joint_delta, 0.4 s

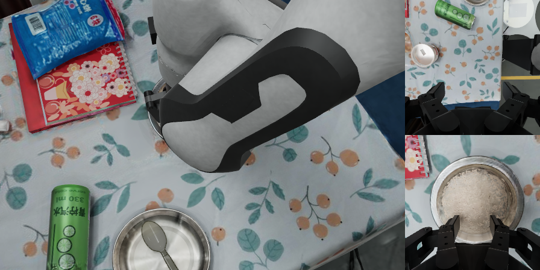R joints -15 16 26 -144 -16 157 -5, 451 -141 52, 0 1 -100, -25 -97 -1, 45. L joints 0 -40 1 -155 1 113 46, 323 254 298, -4 1 -100, -100 2 4, 85. Camera 152 3 782, 34 -18 -92, -45 -89 1

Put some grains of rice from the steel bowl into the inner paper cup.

R503513492506477503488501
